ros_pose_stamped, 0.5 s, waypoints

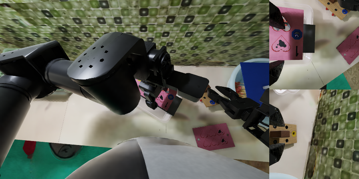R 297 -302 105, 74 19 -65, 26 -97 1, 36. L 224 -35 181, -18 -32 -93, -87 49 0, 68. Camera 144 44 607, 26 8 -96, 6 -100 -6
right_pose: {position: {x: 0.2965, y: -0.3023, z: 0.1050}, orientation: {x: -0.900, y: -0.120, z: -0.415, w: 0.051}}
right_gripper: {position: 0.0360}
left_pose: {position: {x: 0.2243, y: -0.0350, z: 0.1810}, orientation: {x: 0.494, y: -0.849, z: 0.095, w: 0.162}}
left_gripper: {position: 0.0679}

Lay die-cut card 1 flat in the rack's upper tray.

right_pose: {position: {x: 0.2963, y: -0.3023, z: 0.1049}, orientation: {x: -0.900, y: -0.120, z: -0.415, w: 0.050}}
right_gripper: {position: 0.0358}
left_pose: {position: {x: 0.2617, y: 0.1535, z: 0.2158}, orientation: {x: 0.489, y: -0.835, z: 0.052, w: 0.246}}
left_gripper: {position: 0.0270}
